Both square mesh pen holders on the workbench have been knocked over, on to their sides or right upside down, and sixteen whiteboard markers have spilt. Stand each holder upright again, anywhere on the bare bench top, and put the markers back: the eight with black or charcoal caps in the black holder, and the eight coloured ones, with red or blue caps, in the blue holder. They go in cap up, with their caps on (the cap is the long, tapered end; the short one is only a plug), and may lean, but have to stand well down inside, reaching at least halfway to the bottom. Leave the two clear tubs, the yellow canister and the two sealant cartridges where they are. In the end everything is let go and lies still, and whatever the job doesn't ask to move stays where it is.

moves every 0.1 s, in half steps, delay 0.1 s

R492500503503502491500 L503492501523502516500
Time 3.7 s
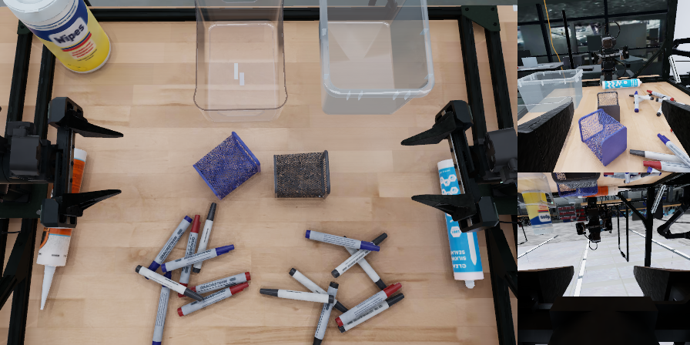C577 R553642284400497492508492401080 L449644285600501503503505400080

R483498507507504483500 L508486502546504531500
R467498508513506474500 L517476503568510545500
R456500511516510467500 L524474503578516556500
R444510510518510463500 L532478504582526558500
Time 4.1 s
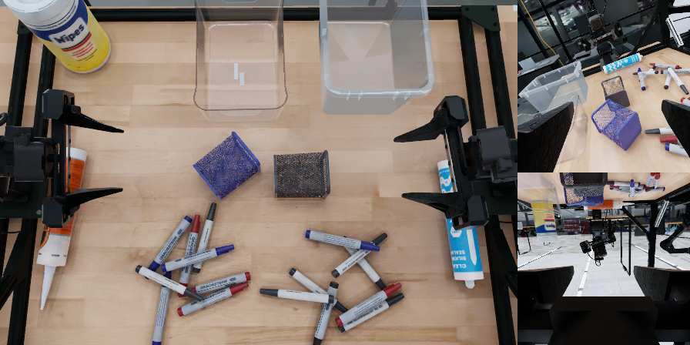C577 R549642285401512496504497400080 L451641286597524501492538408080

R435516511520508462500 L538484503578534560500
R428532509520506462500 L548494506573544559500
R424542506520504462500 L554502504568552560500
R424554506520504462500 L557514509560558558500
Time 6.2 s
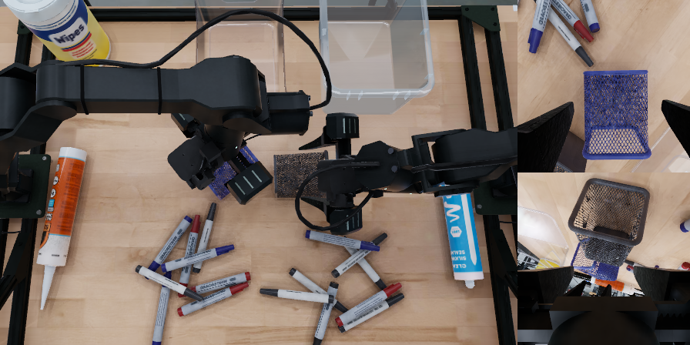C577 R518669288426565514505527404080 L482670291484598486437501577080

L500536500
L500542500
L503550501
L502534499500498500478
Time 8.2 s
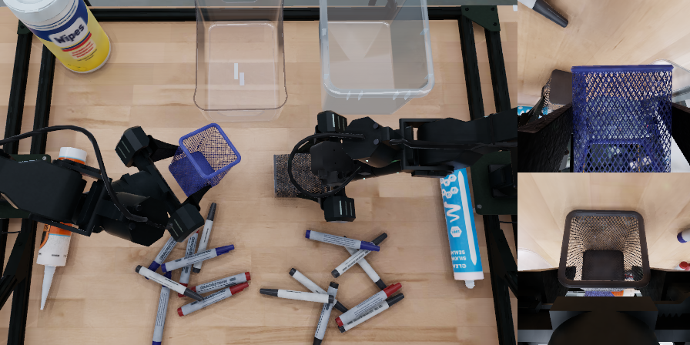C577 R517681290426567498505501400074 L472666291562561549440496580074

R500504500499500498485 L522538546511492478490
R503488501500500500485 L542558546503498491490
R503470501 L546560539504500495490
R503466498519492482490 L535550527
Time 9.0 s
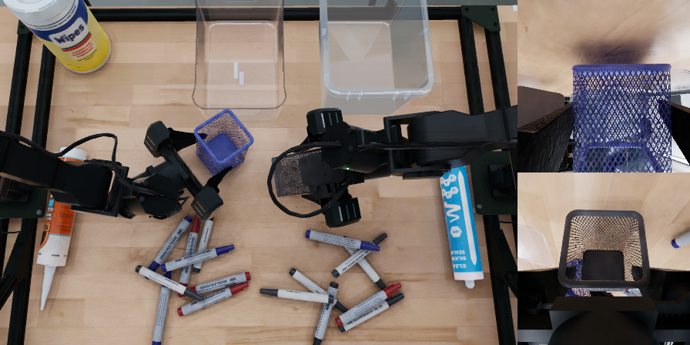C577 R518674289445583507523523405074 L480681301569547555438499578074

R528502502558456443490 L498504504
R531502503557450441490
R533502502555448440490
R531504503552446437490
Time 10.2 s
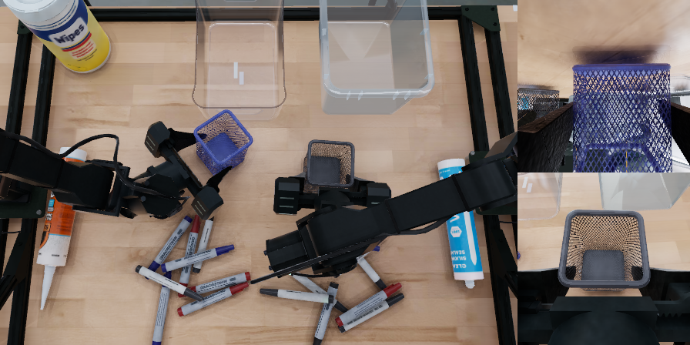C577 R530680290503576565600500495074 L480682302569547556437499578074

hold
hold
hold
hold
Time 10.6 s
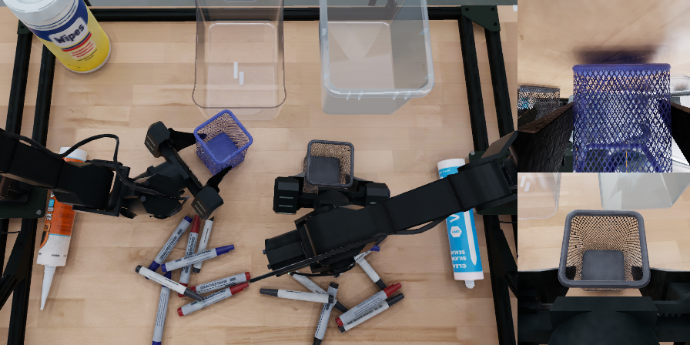C577 R530681291504576565600499495074 L480682302569547556437499578074

R502500499500500500514 L500500500500498500514
R500500500500500500507 L500498500500498500507
R500498493498500501505 L500498500500500500505
R500498486
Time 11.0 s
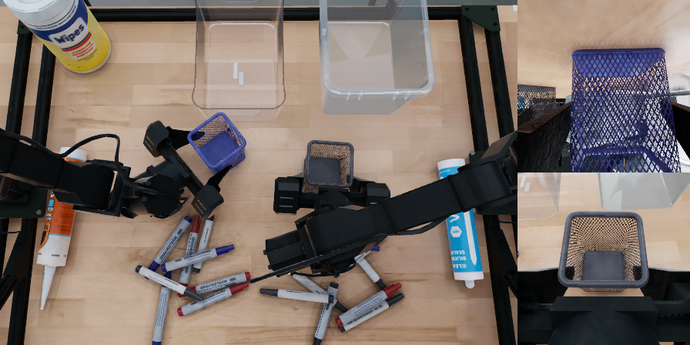C577 R530682290504576565600499495078 L480682302567547557436499577078

R498496470 L492498488
R496496456 L481494484
R504492443494486495496 L465474471
R513490438488470489500 L454456461497500499500
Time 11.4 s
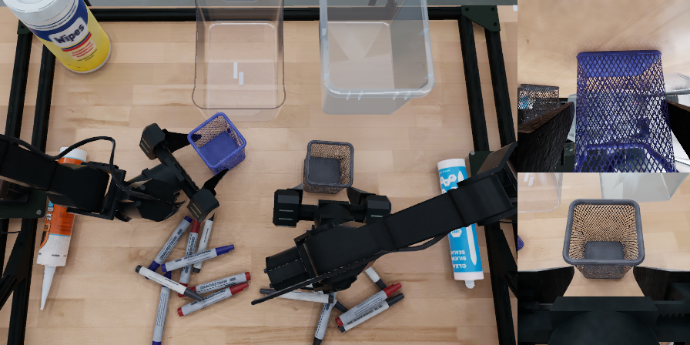C577 R530680284503577564600499496079 L477680300568546557437499577079

R523488445481450486483 L466444444498510511485
R529488453478440486485 L483440429499520523485
R531492461479434488478 L497452405500536539474
R533492460482432491485 L502472387499544547482
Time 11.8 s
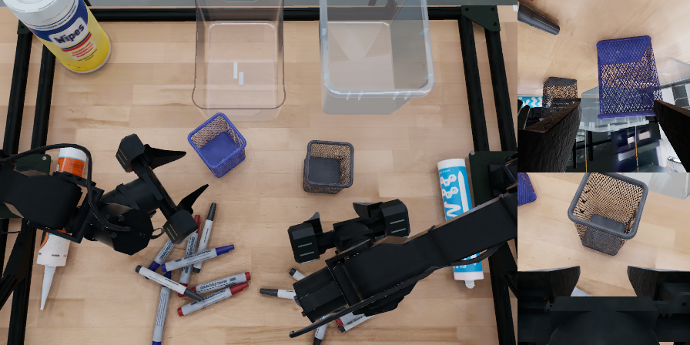C577 R534679274492584554597493525063 L472671290568552552442494581065

R534492462484430494478 L500492374498554557474
R534494462485430496485 L498502370497560563483
R537496465489430498491 L491514375495564569487
R535498466491428501500 L485522377491564572495
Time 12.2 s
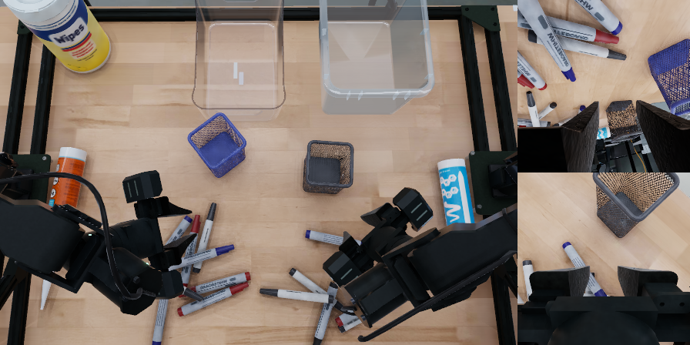C577 R541677267476591535573493567036 L472667266558576529478481596033

R536498468493428505500 L485532384488564574500
R536498470495430506500 L488538391486562575500
R524510478499452506500 L495548423488546557500
R514524485501472504500 L504554453492528537500
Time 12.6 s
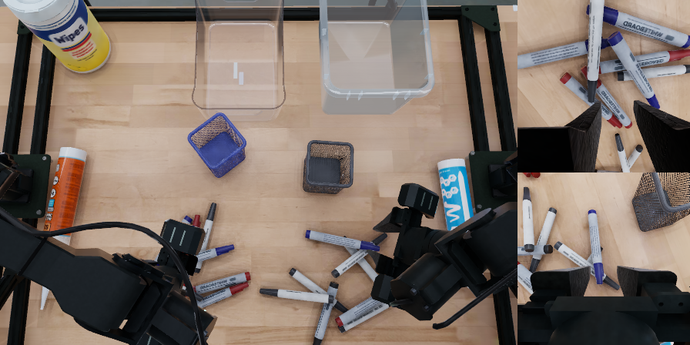C577 R548676260463592514532499595035 L470673243517598504528491595029

R507518495499490503500 L505536479496512515500
R502506499 L503510493498504504500
hold
hold
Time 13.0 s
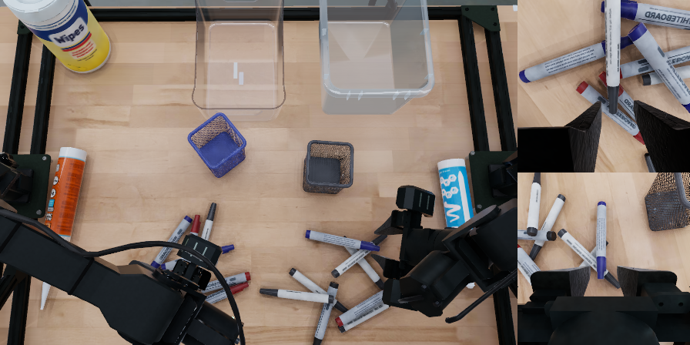C577 R550680259460591508520500598035 L470681237501600499540501591029

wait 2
L497518502505500511500
L494538502510502522500
L494542502507502517500
L498534501502502506500
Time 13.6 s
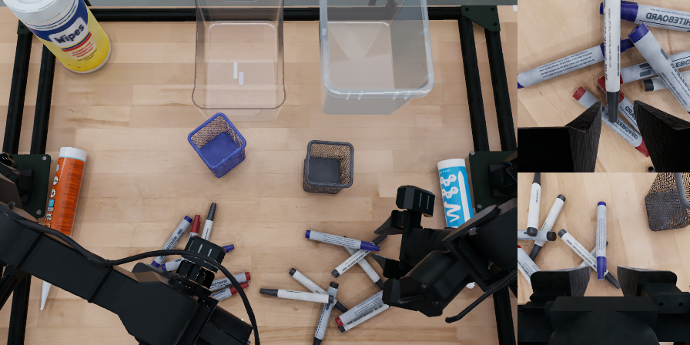C577 R550680259460591508520500598035 L470685238494600503540500591029

L502518499500500500471
L500506500500500500471
L499500498498500501484
L499502498498500501488
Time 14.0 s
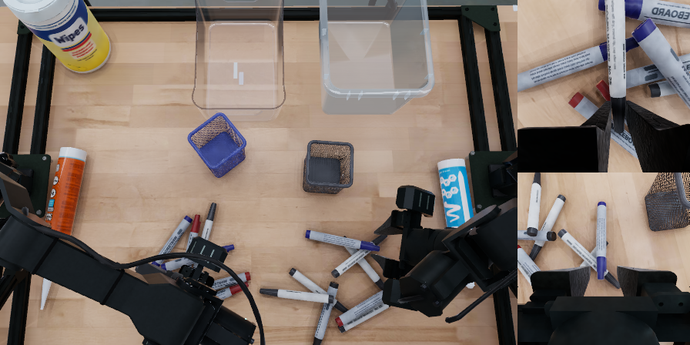C577 R550680259460591508520500598035 L470688238493600503541500591012

L499484498500500500488
L498466501500500500488
L512424506501496494490
L526394513504492488490
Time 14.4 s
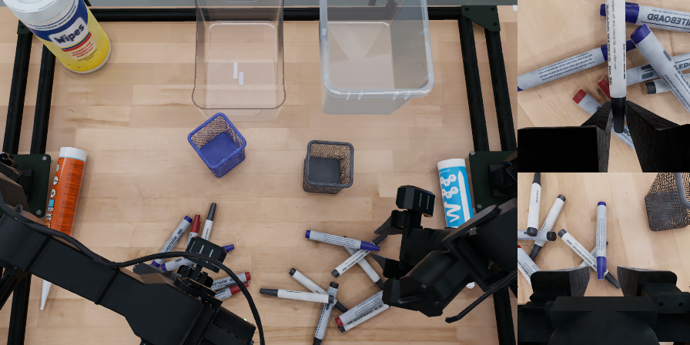C577 R550680259460591508520500598035 L470685238492600503541501591012

L567398534510478469490
L603416553514464454490
L620430568516454445490
L619434573514452444490
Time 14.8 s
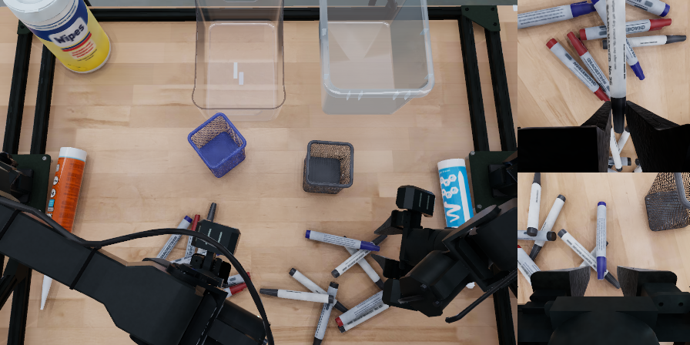C577 R550680259460591508520500598035 L485665245515598511522486596012

L612438581512450440490
L606438587511448439490
L595436595508444438490
L587434600507442437490
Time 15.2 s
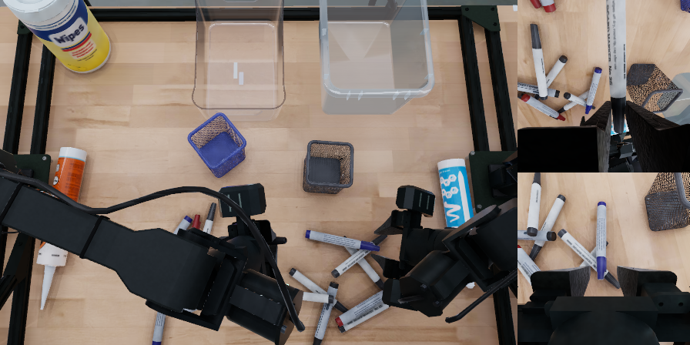C577 R550680259460591508520500598035 L505654259543586528486476596012

L571438606506438432490
L559442613505436431490
L539452619503434427490
L523458621502434426490
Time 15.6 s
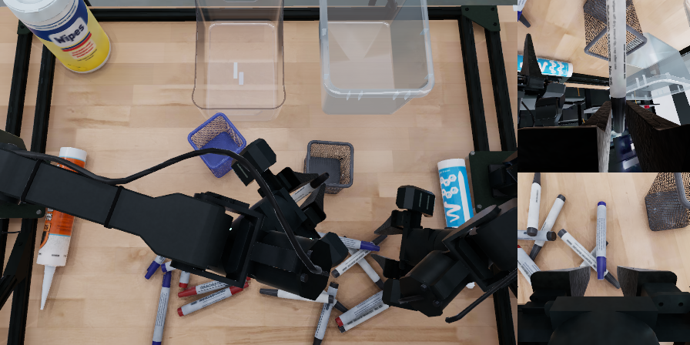C577 R550680259460591508520500598035 L522641283560554559434492575012

L507488598503444437490
L496512576502458450490
L495516535500480476490
L500508510500494493490
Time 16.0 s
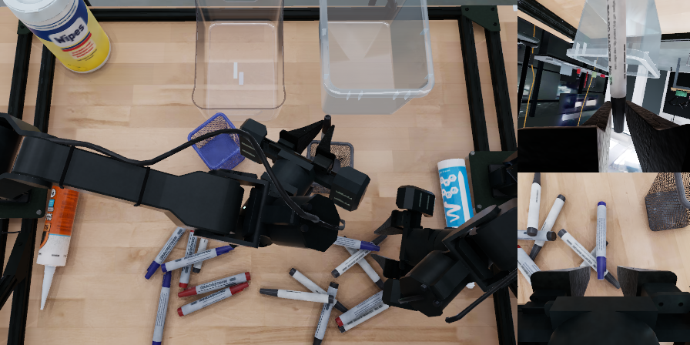C577 R550680259460591508520500598035 L524639300554530579416520550012

hold
hold
hold
hold
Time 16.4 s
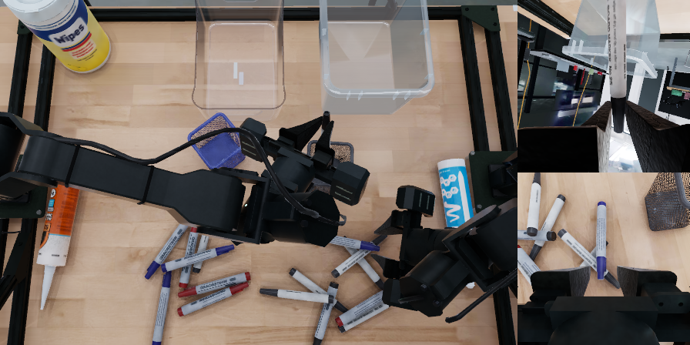C577 R550680259460591508520500598035 L524640302552528580415523547012

L501536497
L501568497
R496516498498502497500 L502594496
R494534495498504494500 L503594498
R495536496498502494500 L502570499
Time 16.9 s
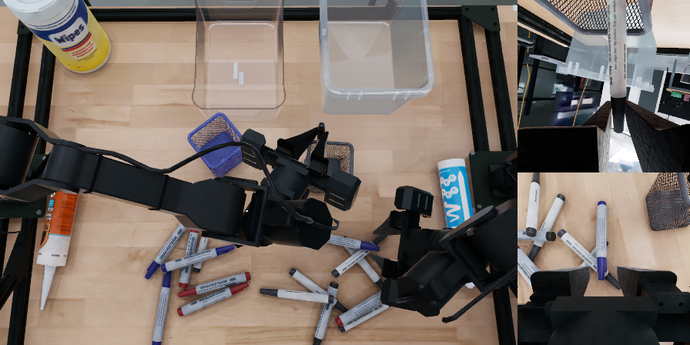C577 R549681259461592508521500598035 L524653301552528581415523547012

R501530497 L500548500
R500518500500500500465 L500522500502500499514
R501508502500500500465 L500510500502500499509
R501502502502500499478 L494492499500500500507
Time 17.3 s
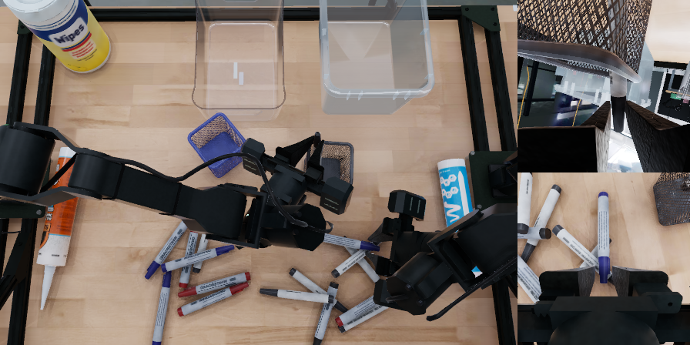C577 R549686258462592507522501598022 L524662301552528581415523547013

R501502502502500499489 L489478498
R503484501500500500489 L471472486490502492500
R503466501500500500489 L455470478480502482500
R503424501498508501490 L451498454455504463500
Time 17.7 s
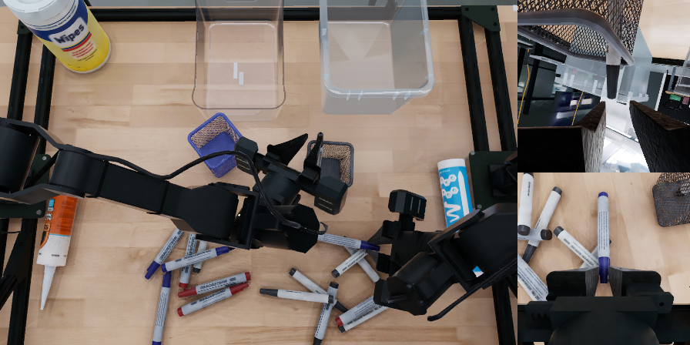C577 R549684258462592508522501598012 L520657300553529579416528546021

R504390502494514502490 L452528438437506451500
R496374508482542510490 L461542427424504450505
R489376515473568514490 L468540425422500454505
R475386520464586518490 L471536423418494459505
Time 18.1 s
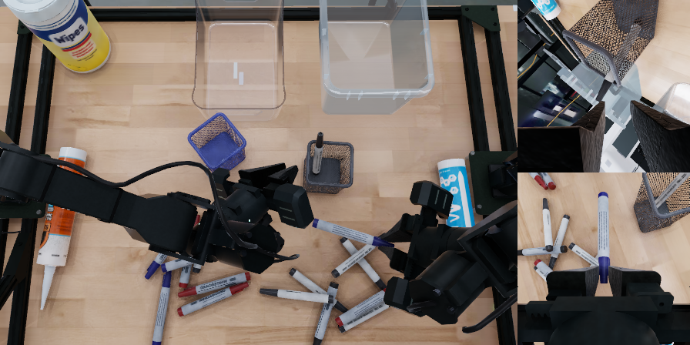C577 R549663259460591509540509591012 L511661288565542563431568525024

R465396524462590519490 L473540419416490463500
R456412528459592521490 L479538417413486470500
R452420533459592521490 L481538416412484476500
R446430538457592522490 L483534417413480483500
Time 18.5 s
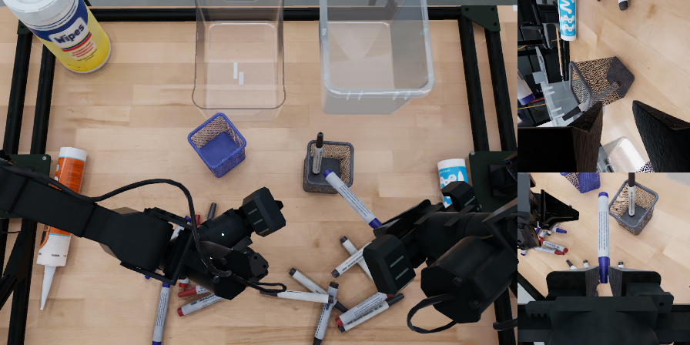C577 R541643263454588513582536545012 L506669272571556542451583472027

R444436542457592525490 L485536415412476488500
R437444546456592528490 L488532413412472496500
R437450549455590529490 L492530411412470500500
R434462556453590530490 L499528411414466509500
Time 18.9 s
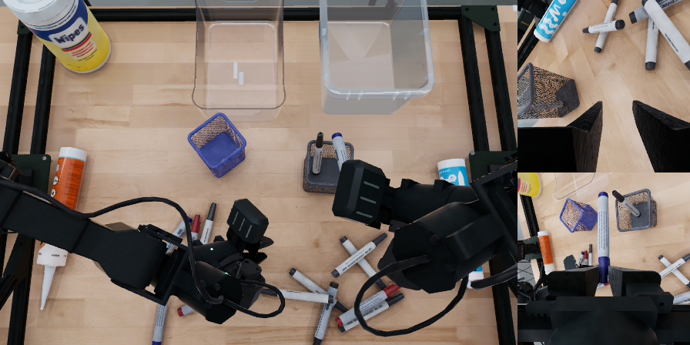C577 R530632270449584519583554484012 L503674257571568521466558426027

R432468560454588532490 L504528412414462513500
R430476563452588533490 L511532432436470513500
R428480565452586536490 L514538454458478512500
R426492569453584538490 L510524479480492506500
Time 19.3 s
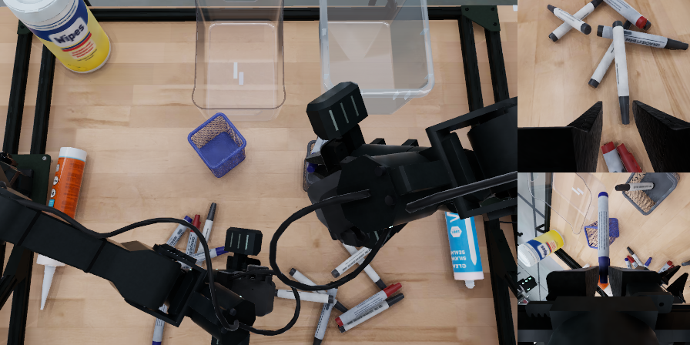C577 R514625284445579529533552421012 L504681239563578497489505401027

R425498574454584539490 L503508493494498502500
R423508575454582542490
R422514576453580545490
R419528580454578546490
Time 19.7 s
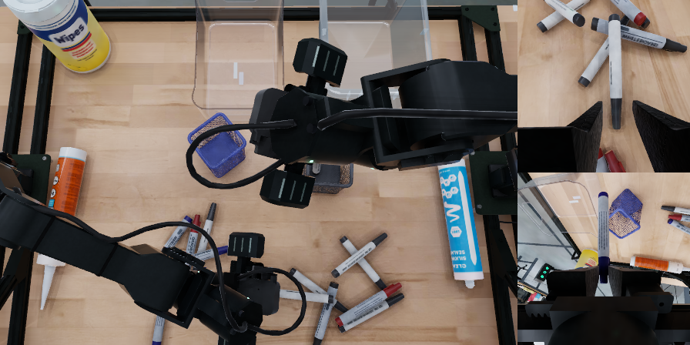C577 R499626298444573538469524408012 L505683238561579495492500400027

R418538581456574545490
R430550563466558536490
R443554547475542527490
R470532521487520514490
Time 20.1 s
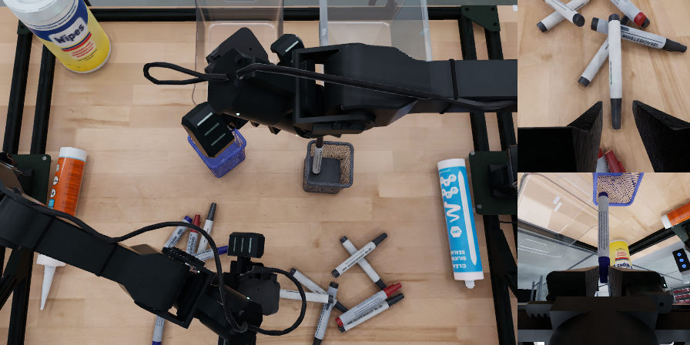C577 R484635313444569547428488432012 L505683238561579495492500400027

R490510507496506505490
hold
hold
hold
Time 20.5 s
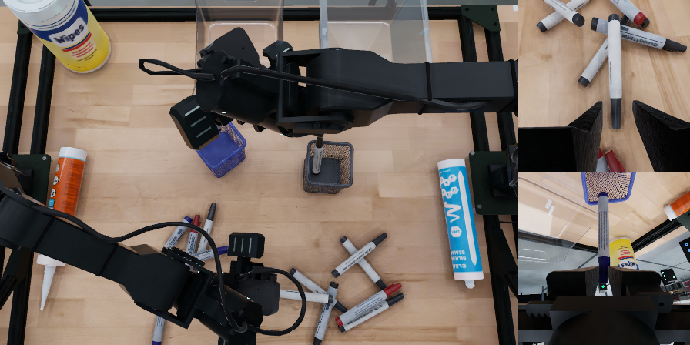C577 R481638314444568548425482437012 L505683238561579495492500400027

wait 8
R499534498
R497572495499498498490
R496592498
R497592499
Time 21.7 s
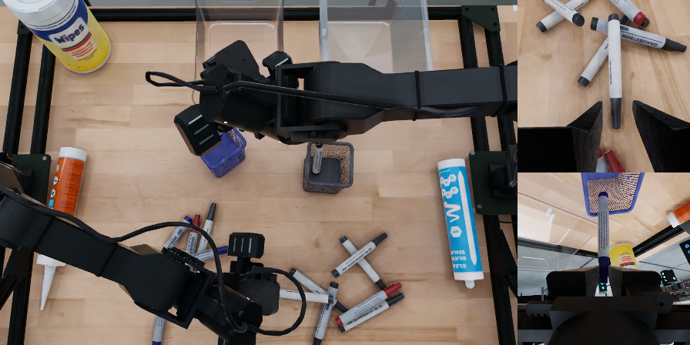C577 R481647314444568547425483436012 L505683238561579495492500400027

R497570502
R498550501
R499522498500500500514
R500510500500500500511
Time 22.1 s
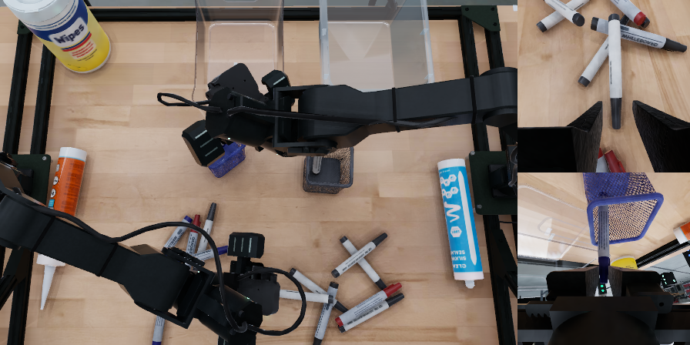C577 R481659314444568547425483436012 L505683238561579495492500400027

R503488501500500500509 L502518499
R508478502 L501536497
R519450489495504503500 L499540498
R531430481487506506500 L498534501
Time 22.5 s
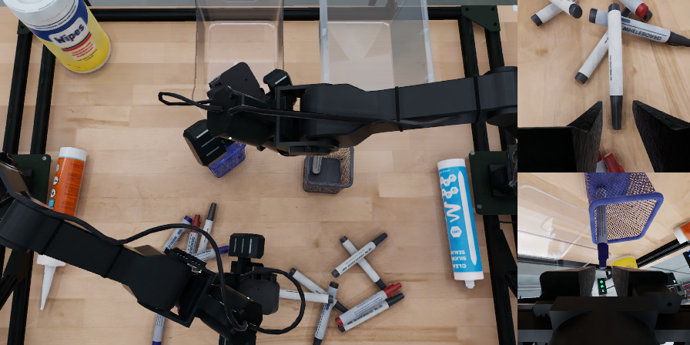C577 R483657314445569547425483436021 L505688237561579495492500400027

R552440445461516515500 L500518500500502500473
R566460413440524519500 L500508500500502500473
R579486399429532517505 L500500500500500500485
R582500404429534513505 L498500501500500500488
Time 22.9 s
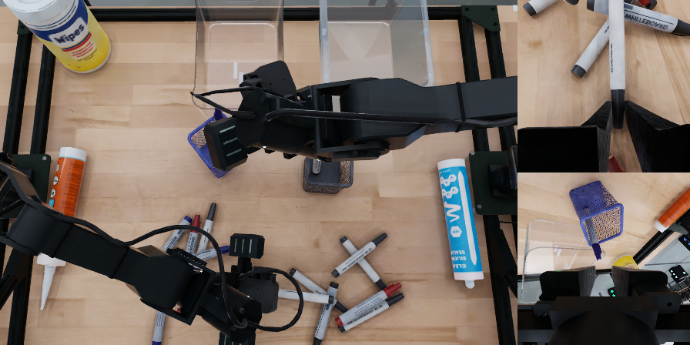C577 R491647304443573537421463452021 L505691238561579494491500400012

R589514414430538507505 L500482500500500500488
R594524415430540505500 L498466501500500500488
R599536422433542498500 L517428517519510496490
R601544425434542492500 L532400536539520493490
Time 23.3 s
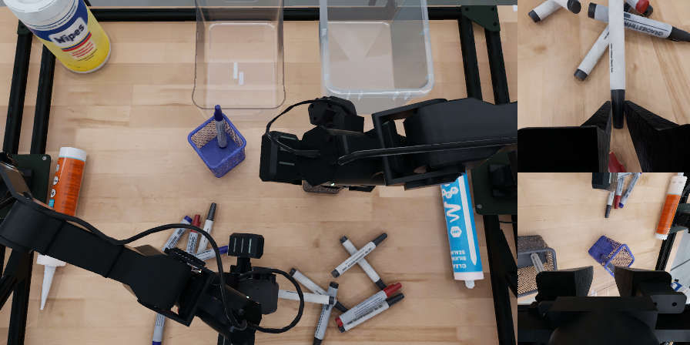C577 R512649283446583513417445503027 L505686238561579495490502401012

R602554434438542487500 L543386555560532492490
R604562440441542485500 L548388566571536494490
R603572448446544482500 L549392573579538499490
R602578451448544478500 L545396578583536503490
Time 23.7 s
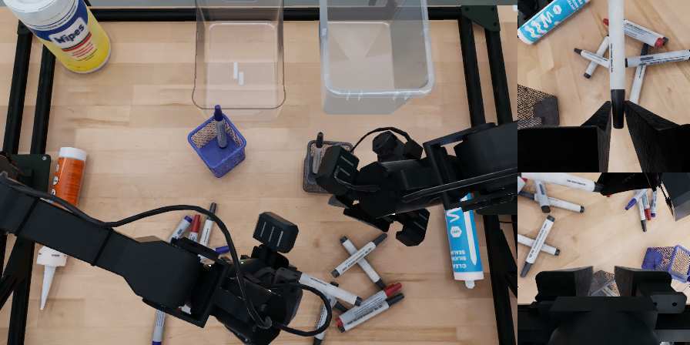C577 R533660271454589493421463549027 L514664249565575512468541415012

R600586458453542474500 L537404581586536511490
R597592464456542472500 L532410585586534516490
R569584477471530479500 L524416588586532523490
R543576485483518485500 L518422590585530528490
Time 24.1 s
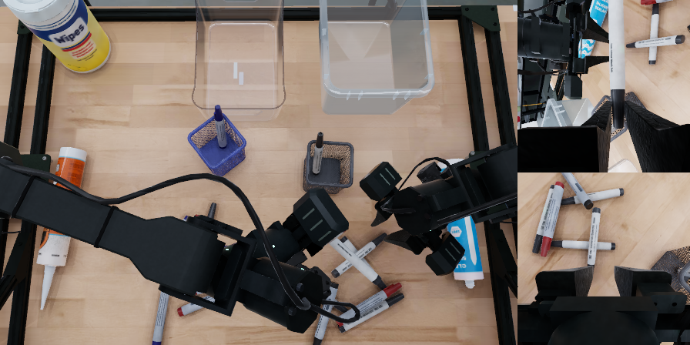C577 R553677263465591478437494578027 L522646265566567535445574462012

R515540494494506495500 L511430590584528537490
R504514499 L507436590585526541490
L497446590584524547490
L491456589583520552490
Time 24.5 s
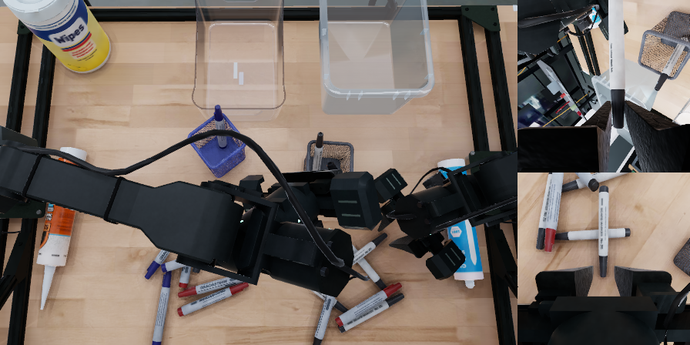C577 R556684262468592476442501581027 L525632283560556557424563518012

L489484571565514548490
L488504557549510539490
L493510529524504520490
L498502508509502506490
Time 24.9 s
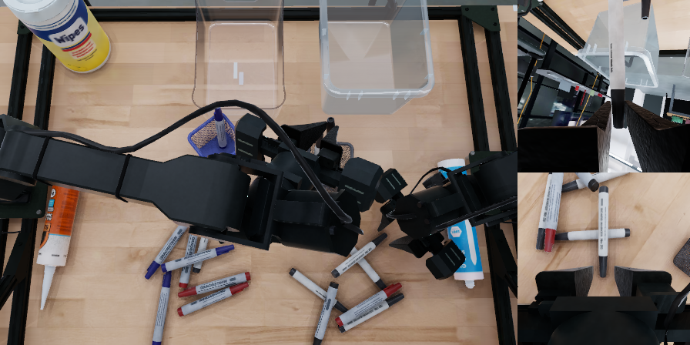C577 R556684262468592476442501581027 L523629297552546571415525547012

hold
hold
hold
hold
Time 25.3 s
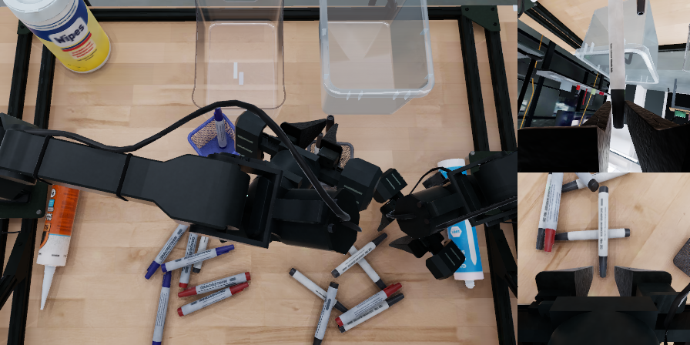C577 R556684262468592476442501581027 L523629297553546572415523548012

L500528500
L502558503
R501520497 L504594502
R499538498 L504612499
R500540500 L503602498
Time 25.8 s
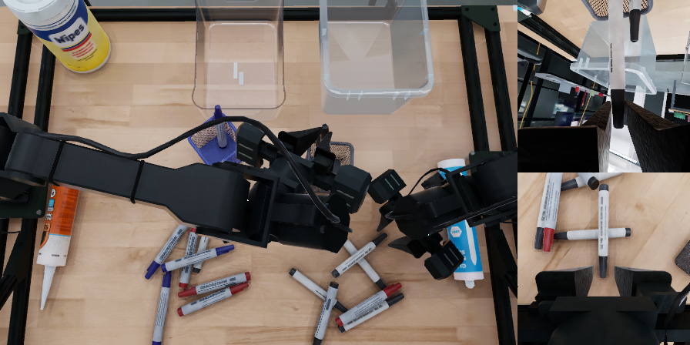C577 R556686262468592476441501581027 L523642297552545572415523547012

R500532500 L502580499
R500518500500502500473 L502558499
R500506500498502501473 L502548499
R501502502500500500484 L502526499500500500514
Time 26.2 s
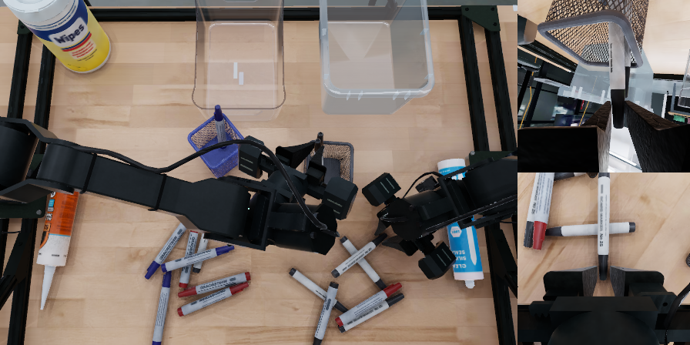C577 R556691262467591476442500581014 L523657297553545572415523547012

R501500502500500500488 L500510500500500500509
R501486502500500500488 L496490498500500500507
R503470501500500500488 L489478498
R484436511514490510490 L477468482496502501500
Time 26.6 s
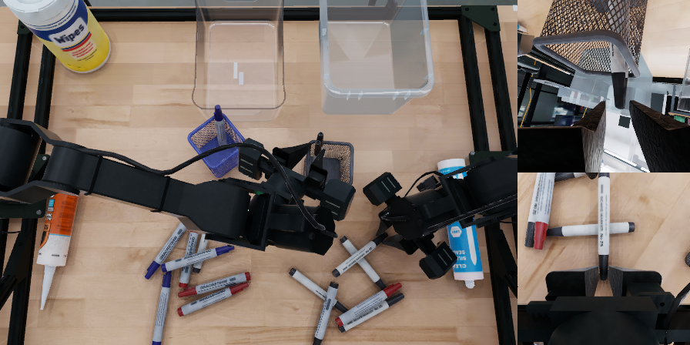C577 R556691262467591476442501581013 L523659297552546572415523547021

R469412522527478518490 L469468466494504502500
R452398536547462526490 L455506424487510509500
R443396544559454529490 L447544396482516513500
R440398554568450528490 L433562386479518515505
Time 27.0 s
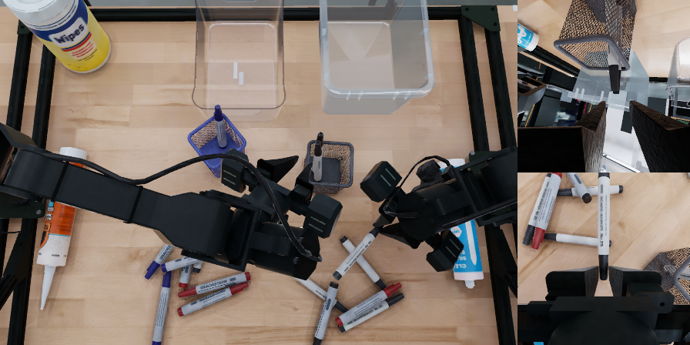C577 R549673267459591489429476566013 L515656287554551567416522550021

R442402557570452524490 L426558390479516515505
R447408556575454516490 L414554401480512516505
R451410556580456513490 L406554407482510520500
R458414558582458506490 L396550417483508521500
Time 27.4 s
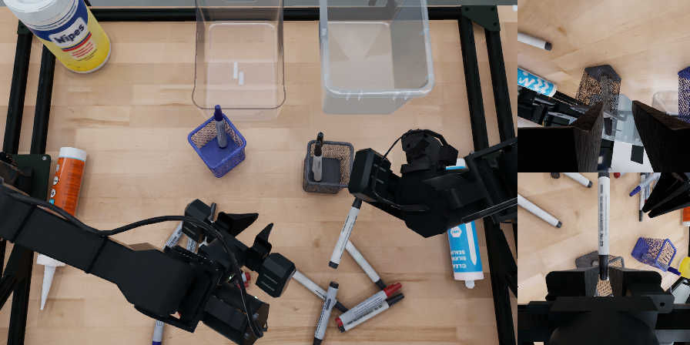C577 R537654277445583515419444517013 L499667266553566554419520555026

R462416561583462501490 L389548424486506522500
R469422561586466491490 L379546438489504522500
R473424560589470487490 L373542447490502524500
R482434559588476480490 L367536463495498525500
